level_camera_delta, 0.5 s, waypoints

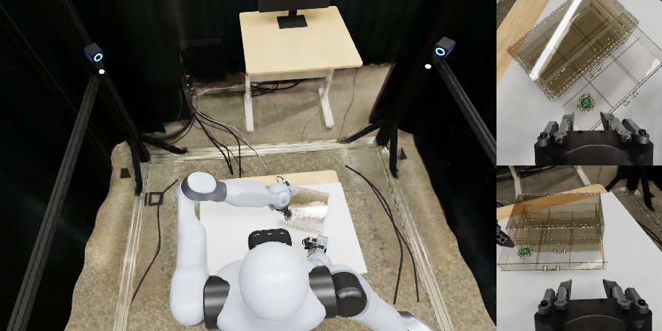R 274 1342 479, 16 76 62, 97 0 -25, 49. L 151 1338 601, 20 97 14, 57 0 -82, 41. Camera 1481, -2 83 55, 100 2 0

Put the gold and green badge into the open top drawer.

R500500500500500500501 L477467482500501500499
